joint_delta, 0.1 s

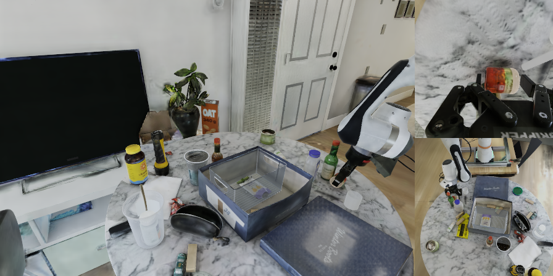R joints -60 36 27 -142 31 190 -70, 406 -267 25, 27 -1 -96, 2 100 0, 72. Camera 252 595 587, 65 -61 -45, -69 -72 -2

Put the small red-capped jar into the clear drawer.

R502501499501498501509501
